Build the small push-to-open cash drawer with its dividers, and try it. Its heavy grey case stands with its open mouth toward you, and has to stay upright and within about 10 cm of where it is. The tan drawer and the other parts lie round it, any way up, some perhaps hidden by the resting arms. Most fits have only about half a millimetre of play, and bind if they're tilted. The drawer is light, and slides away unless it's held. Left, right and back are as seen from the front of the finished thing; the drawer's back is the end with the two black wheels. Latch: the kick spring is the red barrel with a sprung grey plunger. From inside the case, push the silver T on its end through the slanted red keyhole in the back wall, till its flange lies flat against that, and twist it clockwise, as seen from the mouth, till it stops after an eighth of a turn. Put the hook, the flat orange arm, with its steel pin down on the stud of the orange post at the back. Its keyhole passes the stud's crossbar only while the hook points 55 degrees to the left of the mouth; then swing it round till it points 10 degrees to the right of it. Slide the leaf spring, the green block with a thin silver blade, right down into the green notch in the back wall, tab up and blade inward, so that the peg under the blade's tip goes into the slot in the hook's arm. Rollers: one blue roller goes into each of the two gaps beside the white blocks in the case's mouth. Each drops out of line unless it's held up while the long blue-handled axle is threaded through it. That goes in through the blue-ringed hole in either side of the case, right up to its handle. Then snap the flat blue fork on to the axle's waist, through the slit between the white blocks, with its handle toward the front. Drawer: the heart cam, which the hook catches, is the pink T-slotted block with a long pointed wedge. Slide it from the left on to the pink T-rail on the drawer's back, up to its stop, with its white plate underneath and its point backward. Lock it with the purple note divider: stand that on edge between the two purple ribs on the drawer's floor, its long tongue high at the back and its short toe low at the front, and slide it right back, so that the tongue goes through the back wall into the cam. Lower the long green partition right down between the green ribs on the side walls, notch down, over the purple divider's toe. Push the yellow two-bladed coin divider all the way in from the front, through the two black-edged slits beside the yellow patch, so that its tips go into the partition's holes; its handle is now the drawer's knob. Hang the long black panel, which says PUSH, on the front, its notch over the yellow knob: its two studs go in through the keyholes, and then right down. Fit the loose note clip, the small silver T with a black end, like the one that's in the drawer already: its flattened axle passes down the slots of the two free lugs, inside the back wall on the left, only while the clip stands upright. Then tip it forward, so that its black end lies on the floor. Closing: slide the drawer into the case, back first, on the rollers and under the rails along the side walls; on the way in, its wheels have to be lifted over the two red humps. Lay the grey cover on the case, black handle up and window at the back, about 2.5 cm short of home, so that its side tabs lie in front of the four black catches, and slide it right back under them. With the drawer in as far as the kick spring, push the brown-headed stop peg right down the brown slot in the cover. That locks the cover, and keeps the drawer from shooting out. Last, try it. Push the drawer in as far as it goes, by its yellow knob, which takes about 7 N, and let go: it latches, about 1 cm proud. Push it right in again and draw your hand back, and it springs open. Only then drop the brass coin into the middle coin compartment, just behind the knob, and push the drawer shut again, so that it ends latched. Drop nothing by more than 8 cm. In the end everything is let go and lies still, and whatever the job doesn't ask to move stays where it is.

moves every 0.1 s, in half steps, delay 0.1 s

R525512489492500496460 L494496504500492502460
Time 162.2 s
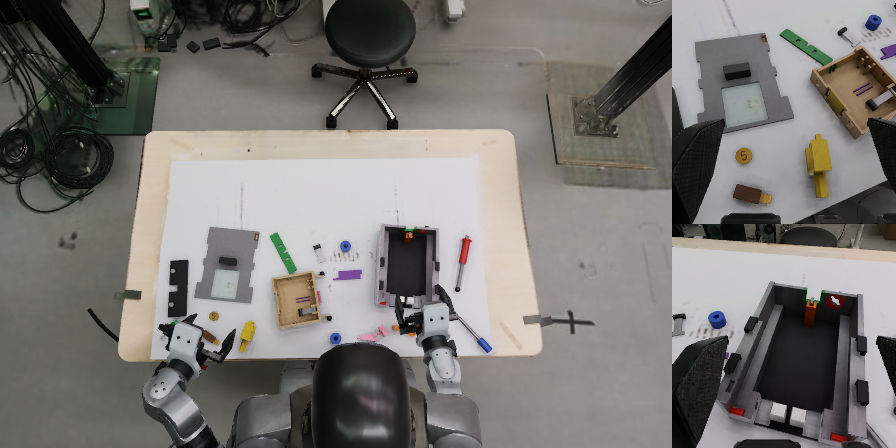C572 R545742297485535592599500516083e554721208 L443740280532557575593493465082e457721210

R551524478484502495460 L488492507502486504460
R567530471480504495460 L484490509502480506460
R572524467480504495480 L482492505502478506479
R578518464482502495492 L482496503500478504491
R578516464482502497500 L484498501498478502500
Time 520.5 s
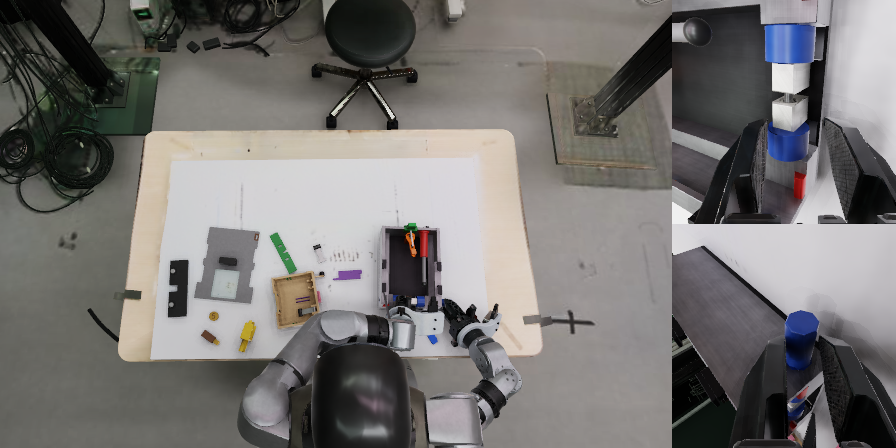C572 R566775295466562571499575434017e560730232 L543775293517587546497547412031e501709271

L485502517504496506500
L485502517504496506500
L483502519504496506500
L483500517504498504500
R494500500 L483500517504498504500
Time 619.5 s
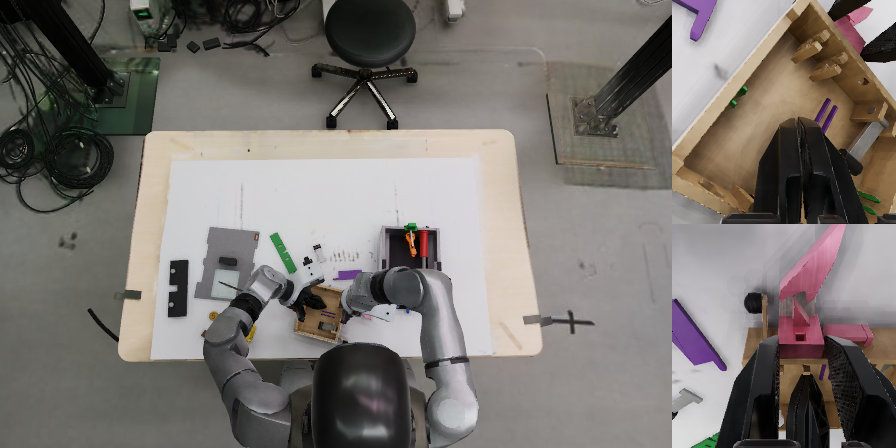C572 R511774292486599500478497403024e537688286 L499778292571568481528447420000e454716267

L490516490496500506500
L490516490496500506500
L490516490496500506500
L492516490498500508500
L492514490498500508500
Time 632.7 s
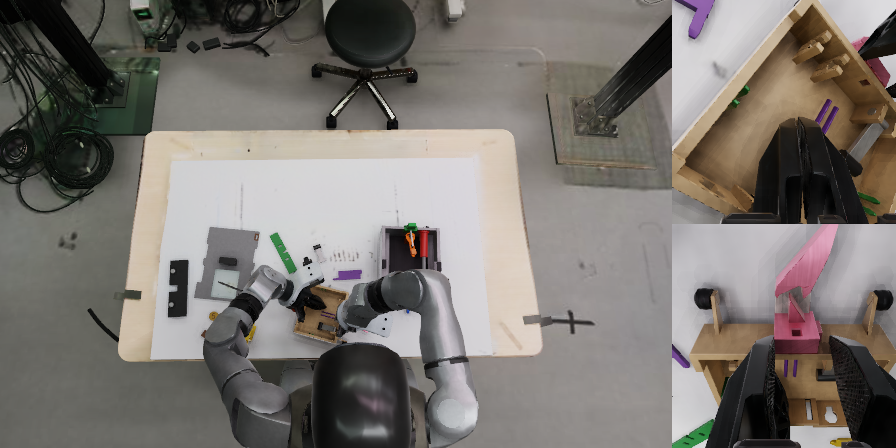C572 R508773284486599501477497403029e537687286 L499778292571568480528447420000e454716267

R504476504 L496486496498500502500
R498458498496504504500 L494468500500500498500
R494446498492508506500 L494452504
R496460496494506506500 L498464506
R500482500 L502480504
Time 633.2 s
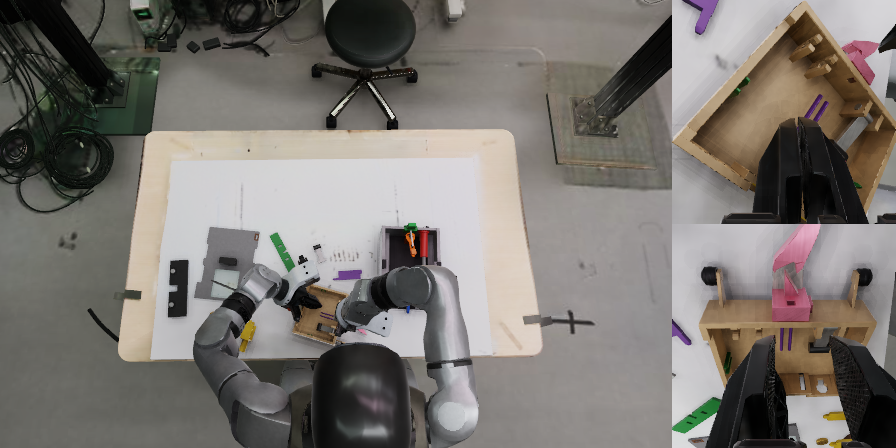C572 R507765283483598497476493403029e539682287 L496773292570568481530447421000e450714266

R504498504 L506492502
R504500510 L504496502
R504500510 L502496504
R504500510 L500496504
R505500512 L500496504
R505500512 L500496504
R505500512 L500496504
R505500512 L502496504
R505500512
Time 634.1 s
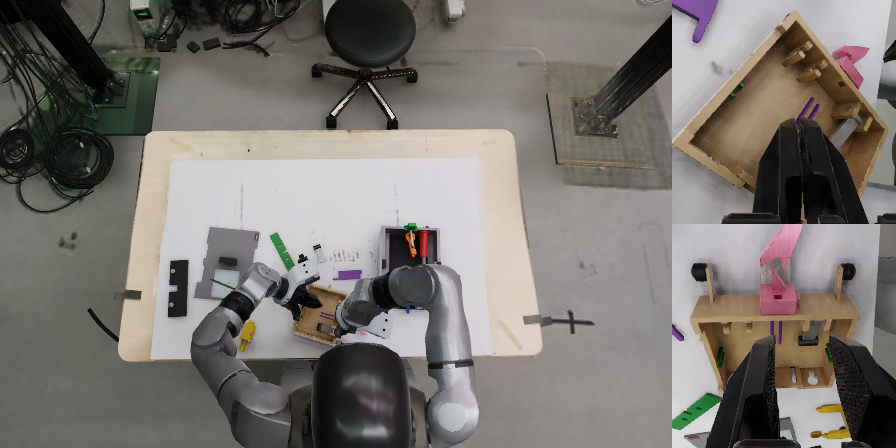C572 R506764282482598495476491403029e539681287 L496772292571568480529447420000e449713266

R505500512
R504500510
R502500508
R502500504
hold
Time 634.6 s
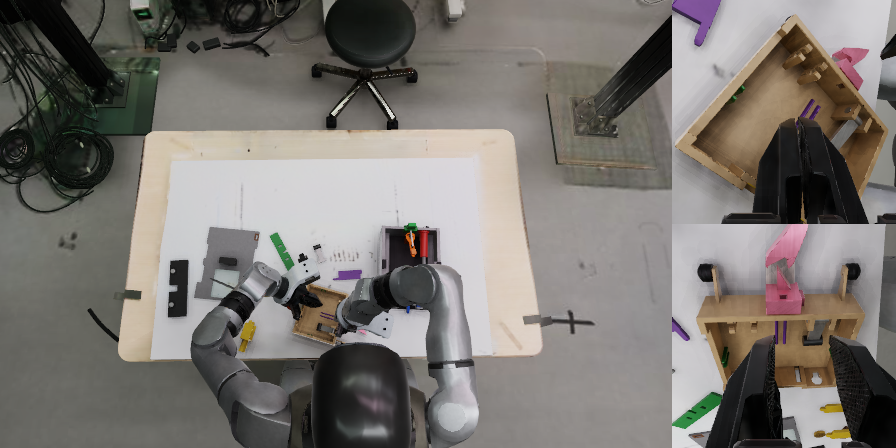C572 R507764282482598496475491404029e540681287 L497772292571568481529447420000e449712267

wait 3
R484492491490508508500 L499474512508506504531
R465482478479516519500 L499448524518512507531
R450476466469520525500 L506448532527518513522
R444474463467522530500 L520462533531520515505
R444470465467522530500 L520484535533520518500
R444466469467524530500 L518496535533520520500
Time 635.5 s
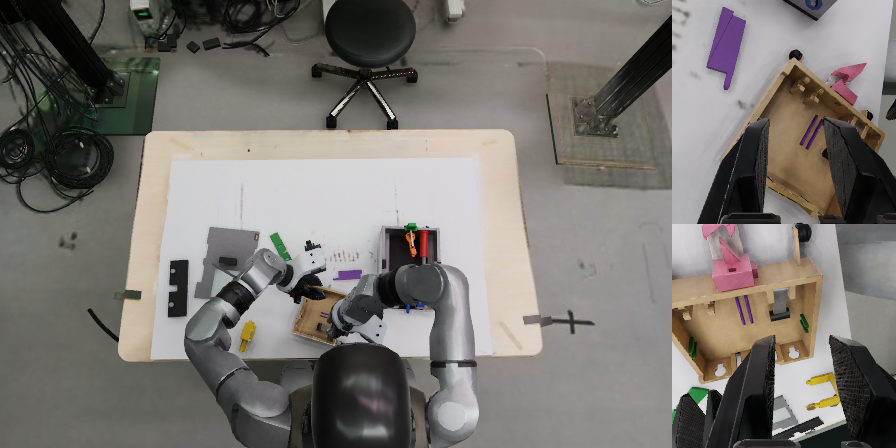C572 R500760278468593483466472410029e543681287 L498763299565575485523463410030e448707270

R447462473467524530500 L516510537535520520500
R449458478467524528500 L516520539535522518500
R449452482467526528500 L514540541535520518500
R449450484467526528500 L514554543537520518500
R451450488467528528500 L507540530527514513500
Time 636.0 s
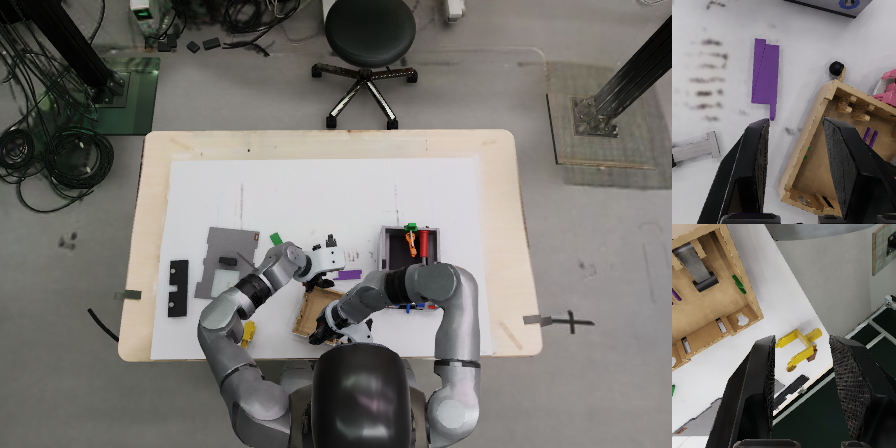C572 R490753273447580471459446426029e547683287 L504766306553584495511488401030e454707274

R451448490469528527500 L495518518514506509500
R456446498469528527500 L492504508506502506500
R460444502467528528500 L496502506
R464444508467528526500 L498500506
R467442514467528526500 L498500504
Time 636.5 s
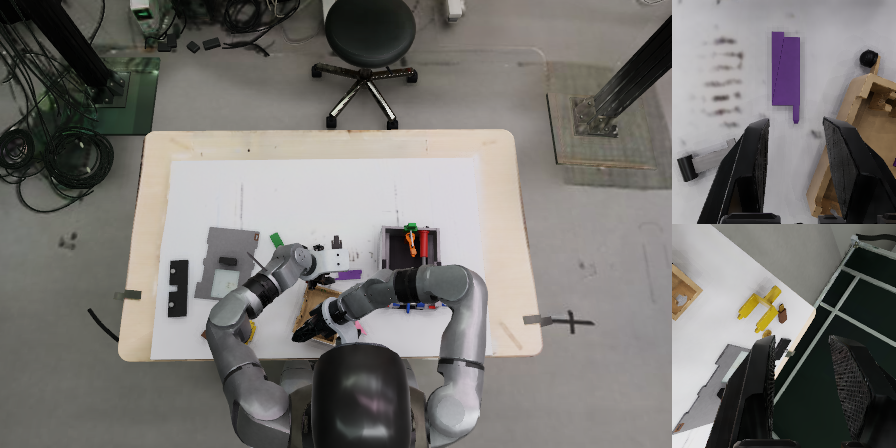C572 R483743273428561468458424450029e552685287 L504770309549587500507496400030e457709275

R469442518469530525500
R471442521469530525500
R479444527469532525500
R483444529467530526500 L498500504
R490446535467530524500
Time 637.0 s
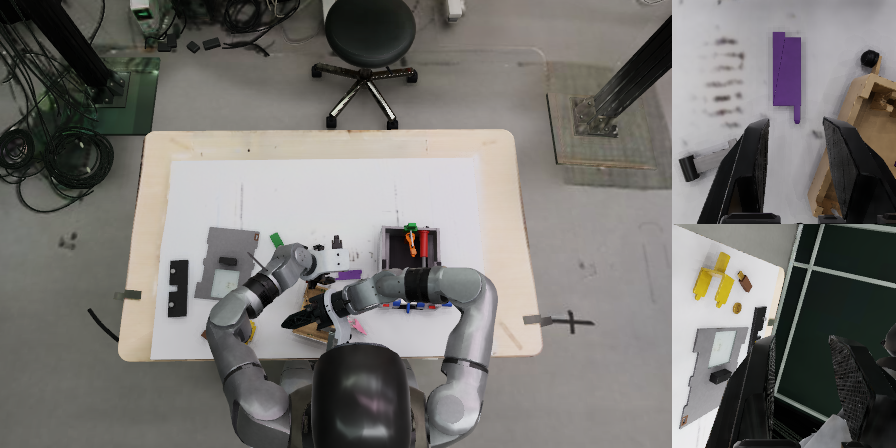C572 R478733278413542475463410478029e556687285 L504770309549587500507496400030e457709275

R492448536469530523500
R496450540469532523500
R498452540469532523500
R504454542469532523500
R512458547469532523500
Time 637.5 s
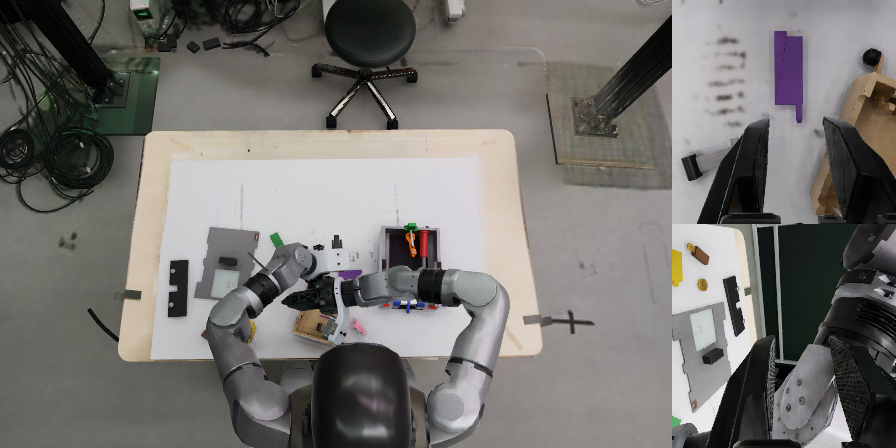C572 R479725286404525490474404507029e562689284 L504770309549587501507497400030e457709275

R516464547471530521500
R514468539475526519500
R512472533479522515500
R505480520486512511500
R498484508492504508500
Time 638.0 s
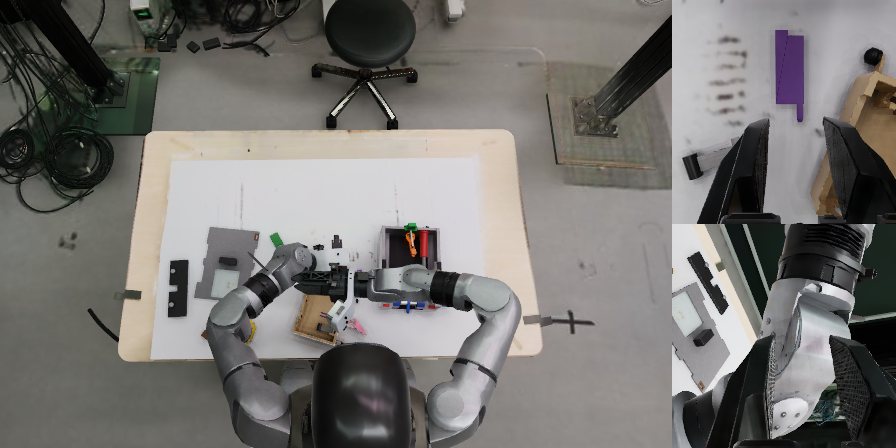C572 R482720295401514507488405528029e566690281 L504770310548587501507497400030e457709275

R496488502498502506500
R496490500
R496490498
R496490498
R496490498
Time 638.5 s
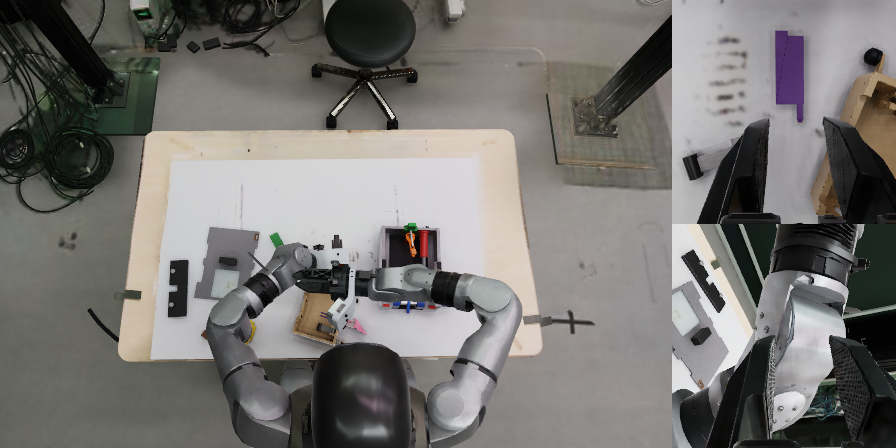C572 R483720296401513508490405530029e567691281 L504770310549587501507497400030e457709275

R496490500
R496490500
R496492500
R498494498
R498494498
R498494498
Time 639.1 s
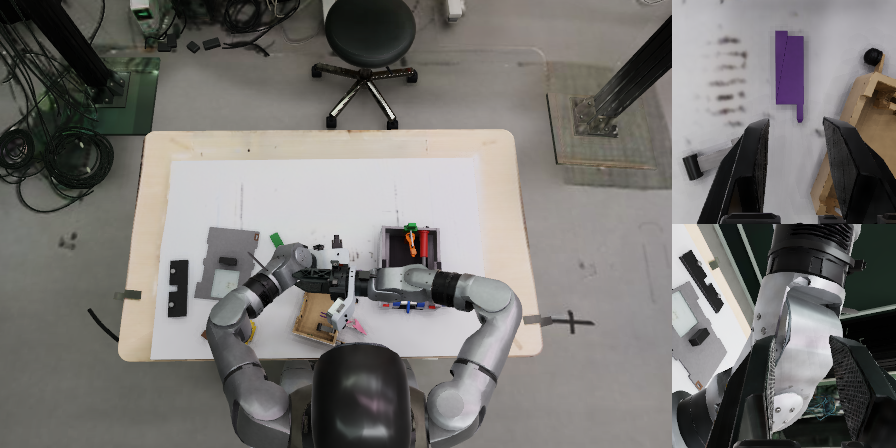C572 R482719296401513508490405530029e567691281 L504770310549587501507497400030e457709275

R498494500
R498494500
R498494500
R498494500
R498494500
R498496500
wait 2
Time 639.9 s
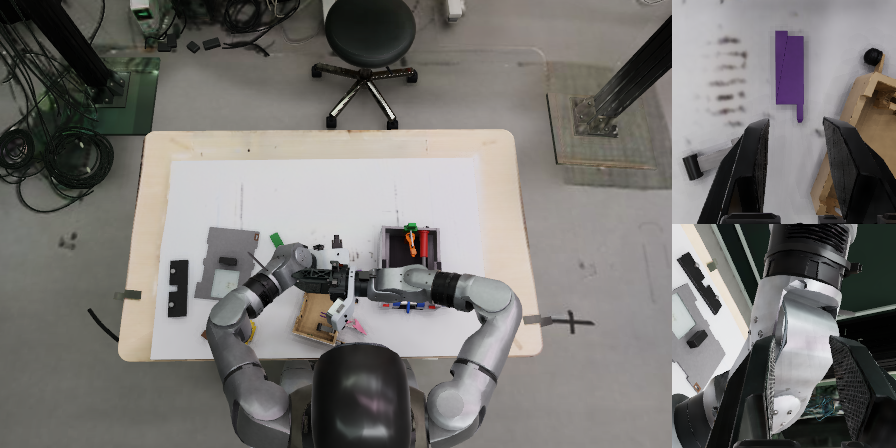C572 R482719296401512508491405530029e567691281 L504770310549587501507497400030e457709275

hold
R517498517488510507500
R534496534479522511500
R548496546473530513500
R550496548471532513500
R554498541471532515500
R556500537471530515500
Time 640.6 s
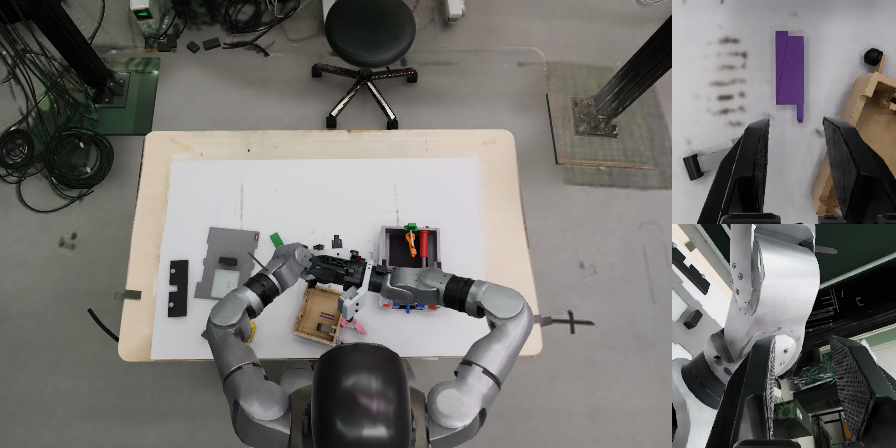C572 R491719304404507526505411545029e572692277 L504770310549587501507497400030e457709275

R562506533471530515500
R566510531471530515500
R569514527471532515500
R571516527471532513500
R575520518469532514500
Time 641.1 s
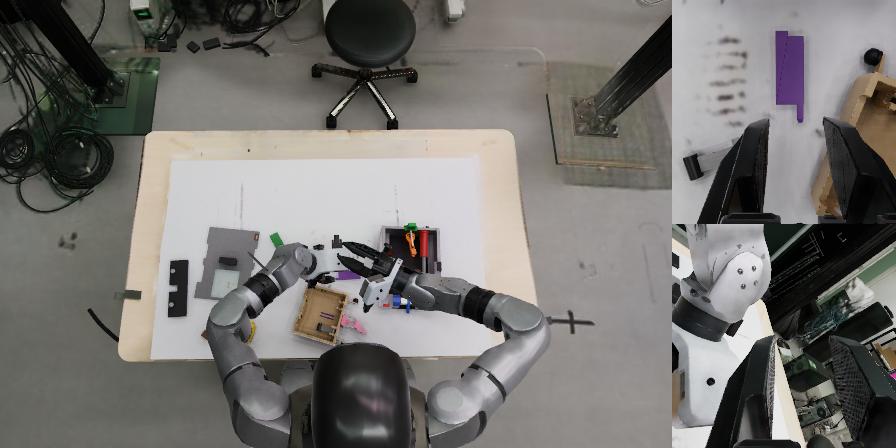C572 R506721312413505548528424559029e579692271 L504770310549587501507497400030e457709275

R577524510469530514500
R552518504478520509500
R550518500480520509500e521504469
R562522499478524509500e522502465
R554516501482520507500
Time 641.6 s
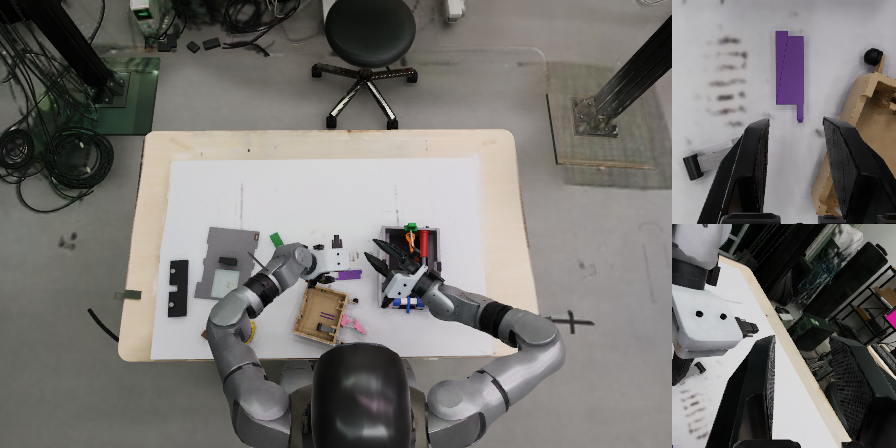C572 R521726314424510564547439564029e584692265 L504770310549587501507497400030e457709275

R550510496484518509500
R559520487478522509500
R557520487480520507500
R555522483478520507500
R563526479476522509500
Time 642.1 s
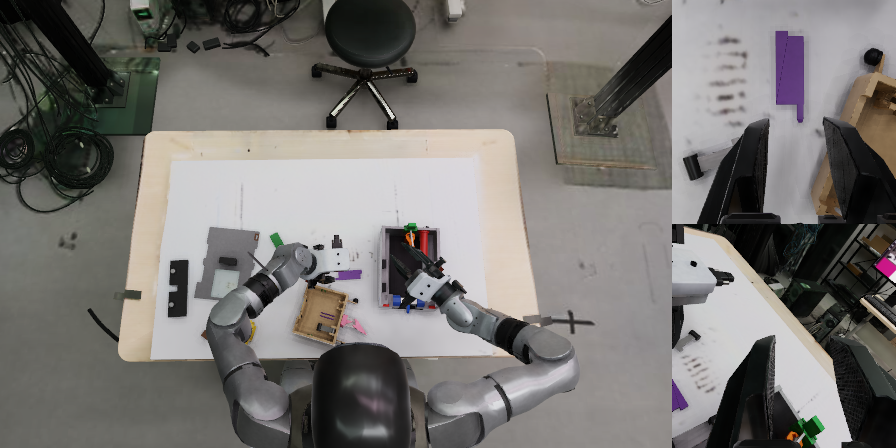C572 R533729314435515575560451562029e588690258 L504770310549587501507497400030e457709275

R559526479478520507500
R559524473480520507500
R564526465478522507500
R560524465478520507500
R560522463478522507500
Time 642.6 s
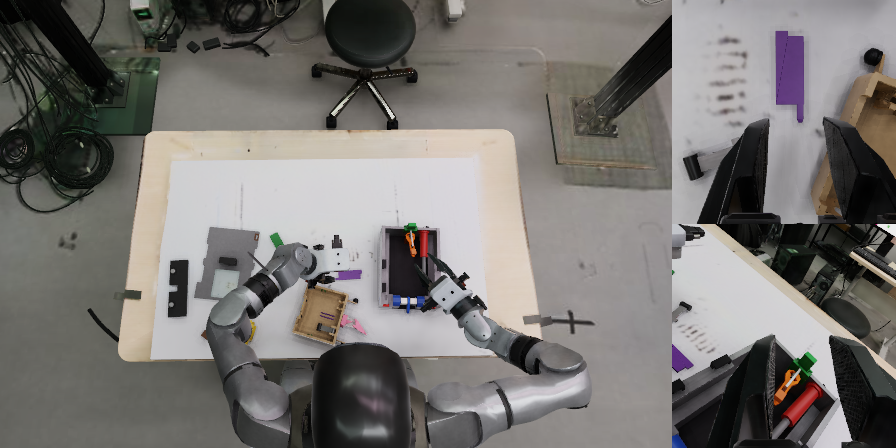C572 R548734309449524583574464556029e590687252 L504770310549587501507497400030e457709275

R564524457476522507500
R562524455476522505500
R558522449478520507500
R561522443476522507500
R561520441476522505500
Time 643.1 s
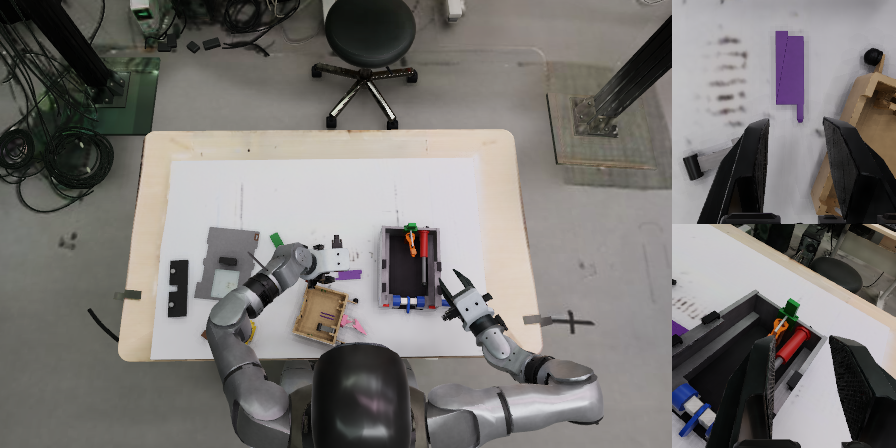C572 R560737302460533586584475549029e591683247 L504770310549587501507497400030e457709275

R559518437476522505500
R555518429476520507500
R553518429476520507500
R538512448482514503500
R532512452484510501500
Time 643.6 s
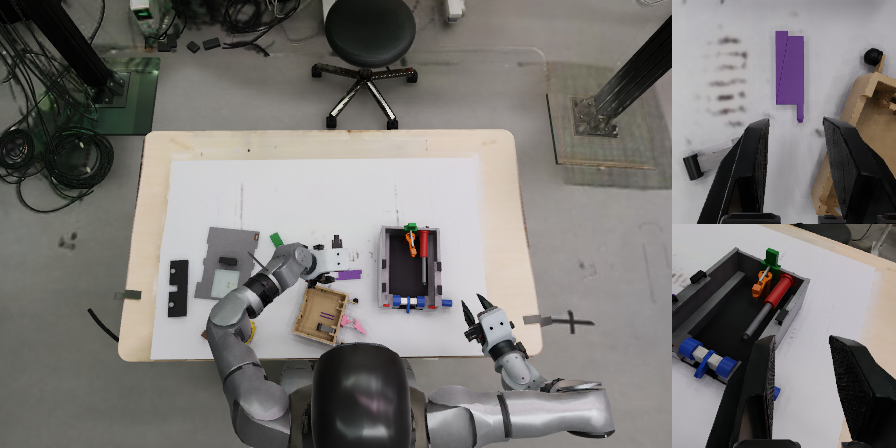C572 R571739291472543586591485538029e592679243 L504770310549587501507497400030e457709275

R528512451484508503500
R528512449484508503500
R526510457486508501500
R522510461488508499500
R520512463488506499500
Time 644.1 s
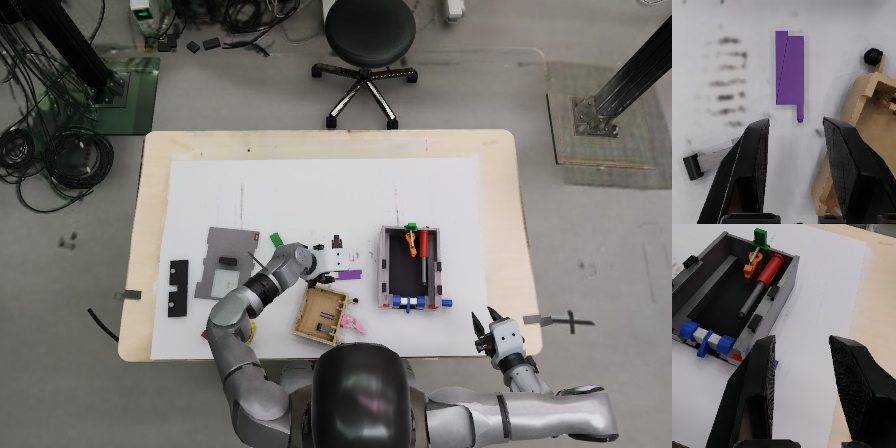C572 R575739285476548584594490533029e592678242 L504770310549587501507497400030e457709275

R518512463488504499500
R520510463488504499500
R518510463488504499500
R518510465488504499500
R515510469490504496500
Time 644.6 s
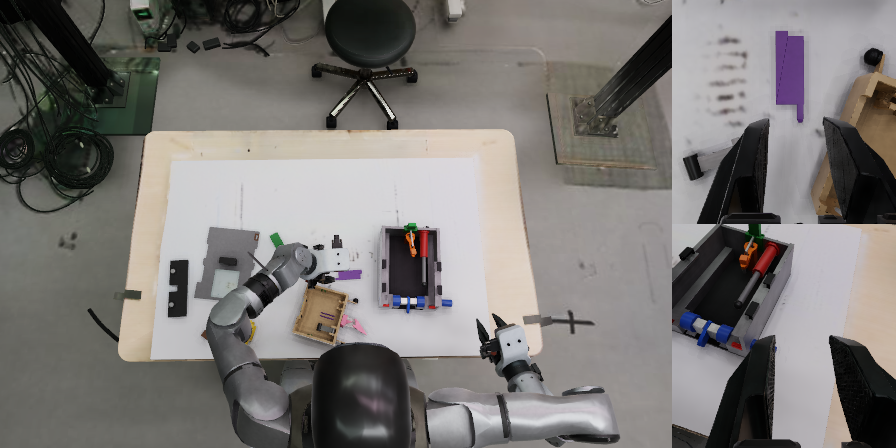C572 R577740282477550584595493530029e592677241 L504770310549587501507497400030e457709275

R513510473492502496500
R509508476492500496500
R507510478492500498500
R505510476490500498500
R505510476490500498500
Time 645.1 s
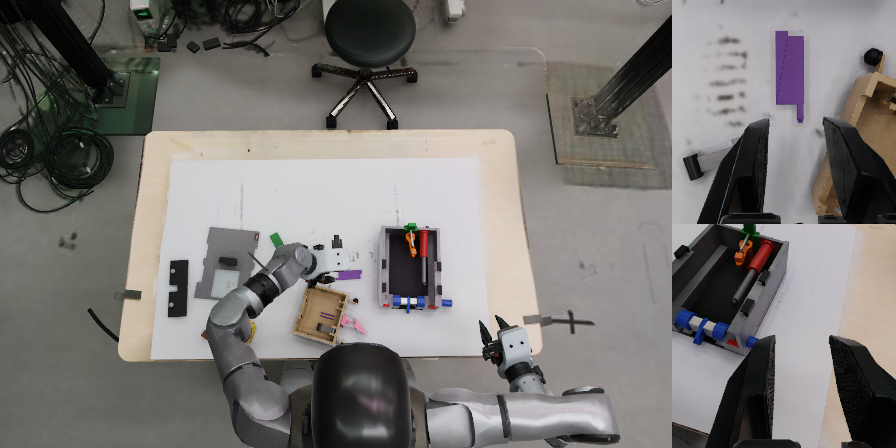C572 R579740281479550584595492529029e592677241 L504770310549587501507497400030e457709275

R505510476490500498500
R507510478490500496500
R507510478492500496500
R507510478492500496500
R505510478492500498500
R503510478492500498500
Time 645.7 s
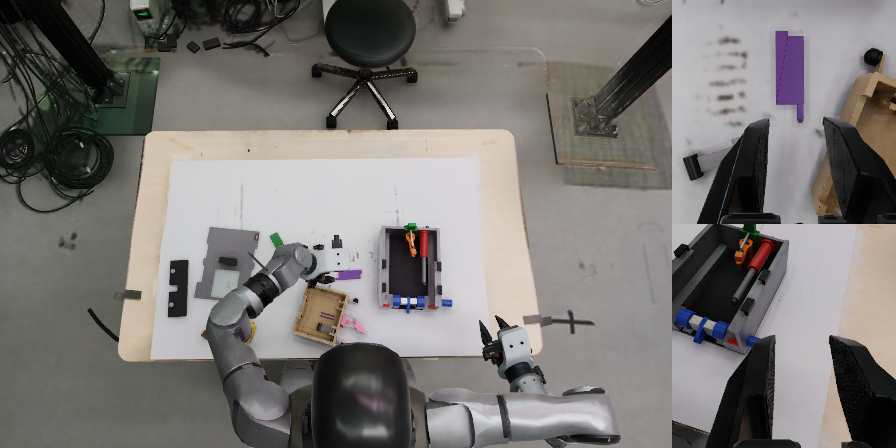C572 R579740281479550584595492529029e592677241 L504770310549587501507497400030e457709275

R503510478492500498500
R503510478492500498500 Le500500500
R503512476490498498500 Le500500500
R503512476490498498500 Le500500500
R503512478490498498500 Le500500500
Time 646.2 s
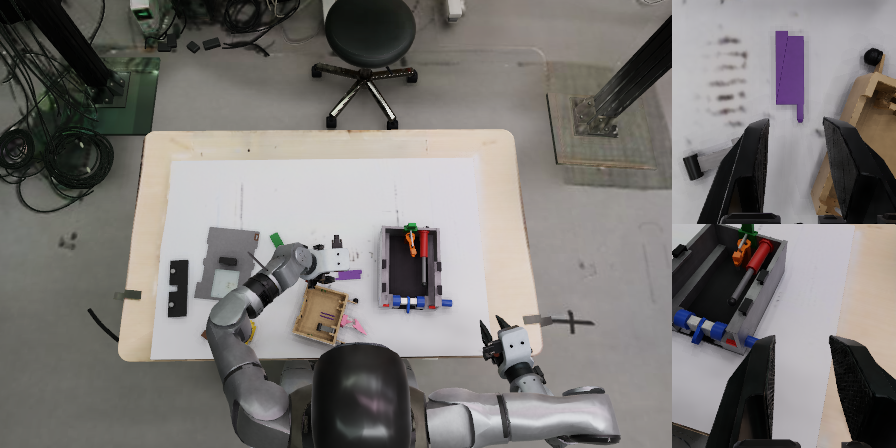C572 R579740281479550584596492528029e592677241 L504770310549587501507497400030e457709275

R505510478492500498500
R505510478492500498500
R505510478492500498500
R505510478492500498500
R505512478490500498500
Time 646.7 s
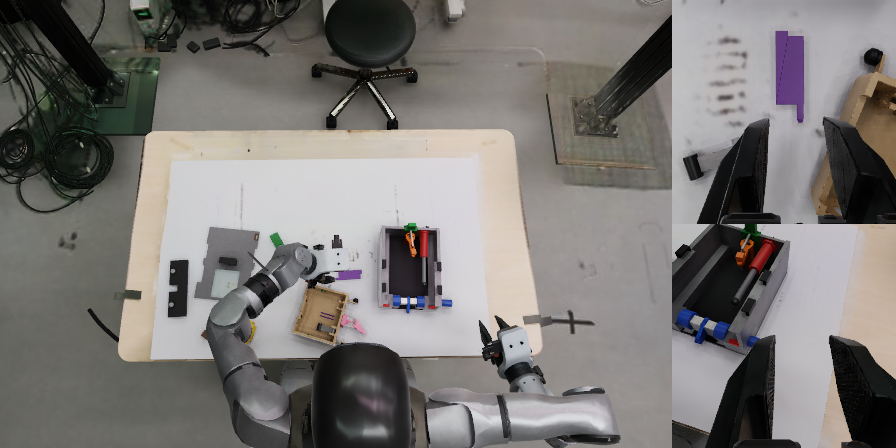C572 R579740281479550584595492529029e592677241 L504770310549587501507497400030e457709275

R505512478490500498500
R505512478490500498500
R505510478492500498500
R505510478492500498500
R505510478492500498500
R503510478492500498500
R503510478492500498500
R505510478492500498500
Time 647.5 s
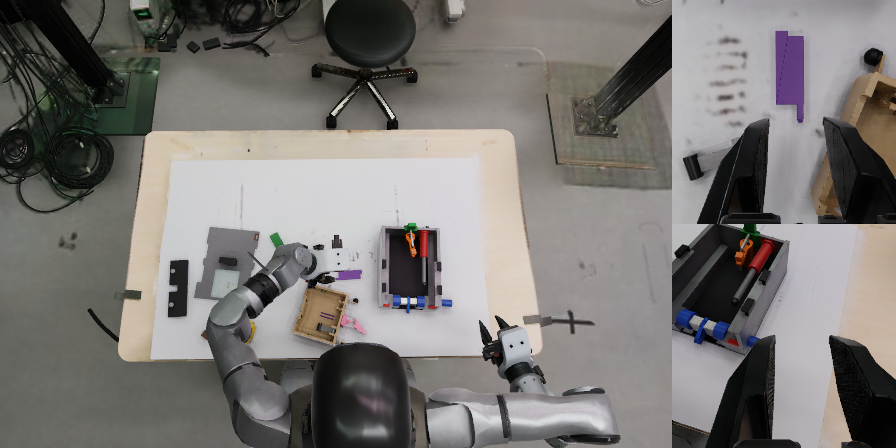C572 R579740281479550584596492529029e592677241 L504770310549587501507497400030e457709275

R503512476490498498500
R503512476490498498500
R503512476492500498500
R505512478492500498500
R503510476492500498500
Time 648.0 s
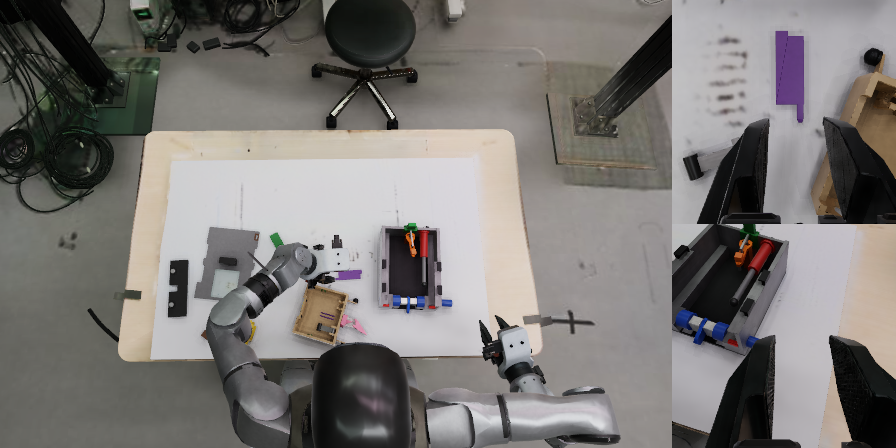C572 R579740281479550584596492528029e592677241 L504770310549587501507497400030e457709275

R503510476490498498500
R503510476490498498500
R505510476490498498500
R507510478492500496500
R509510478492500496500
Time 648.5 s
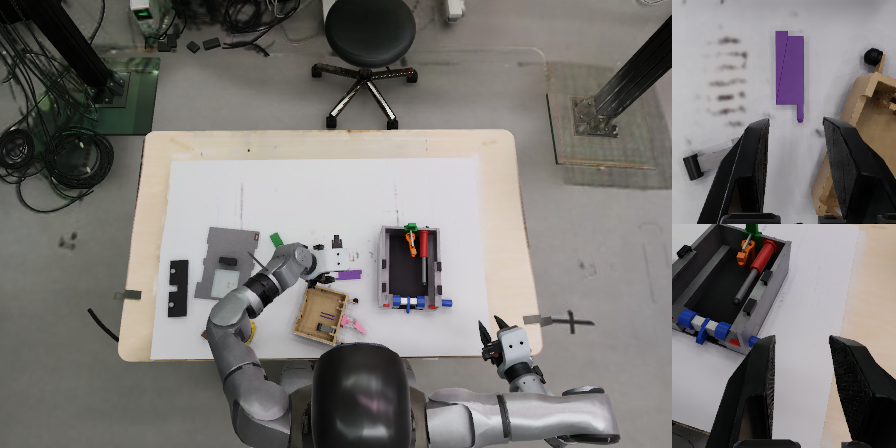C572 R578740281478550584595493529029e592677241 L504770310549587501507497400030e457709275

R507510478492500496500
R507510478490500498500
R505510478490500498500
R505510478492500498500
R507510478492502496500
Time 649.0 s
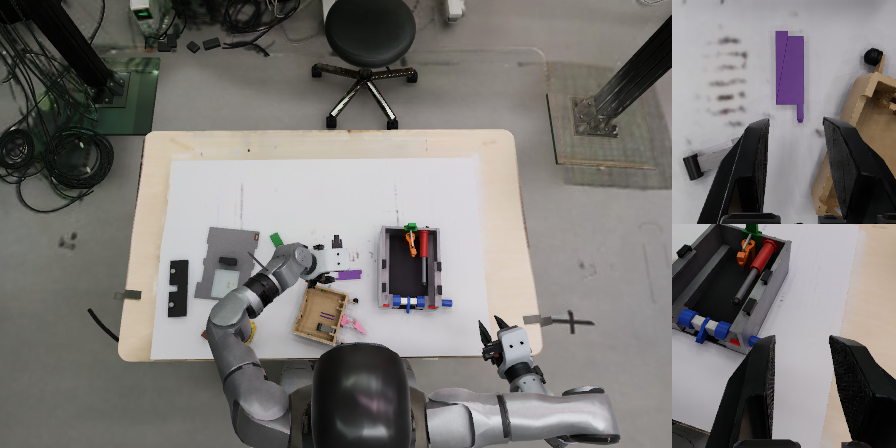C572 R578740281478550584595493529029e592677241 L504770310549587501507497400030e457709275

R505510478492500496500
R503510476490500498500
R503510476490498498500
R505510476490498498500
R507510478492500496500
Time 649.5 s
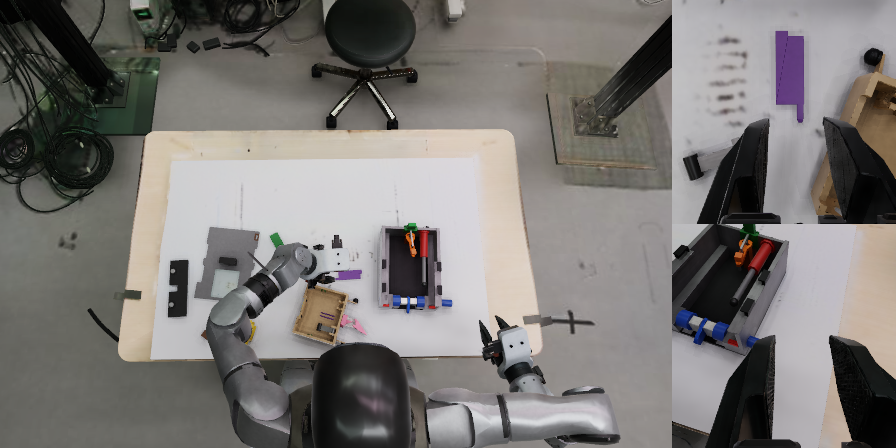C572 R579740281479550584595492529029e592677241 L504770310549587501507497400030e457709275

R509510478492500496500
R507510478492500496500
R505510478492500498500
R505510478492500498500
R505510478492500498500
R505510478490500498500
R503510476490500498500
R503510478490500498500 L508516502
R505510478492500496500 L514528505
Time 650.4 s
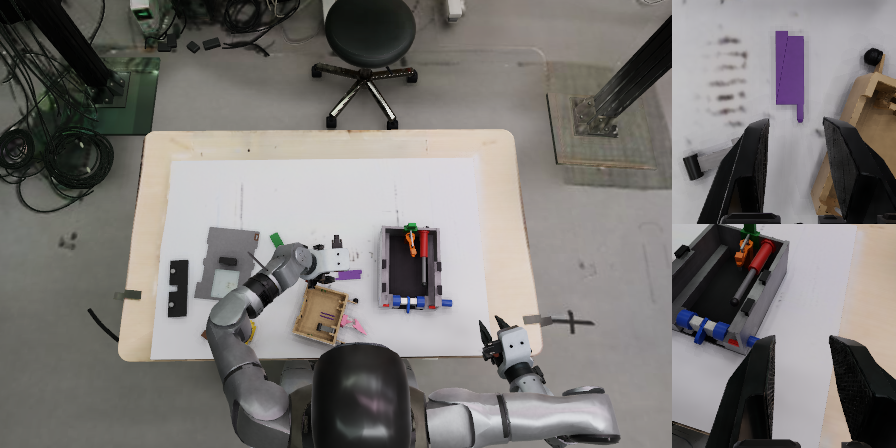C572 R579740281479550584596492529029e592677241 L504770310549587501507497400030e457709275

R507510478492500496500 L510528506
R507510478492498498500 L504526504500496500500
R503510478492498498500 L504526504
R505510478492500498500 L510524502
R503512478490500498500 L502518504
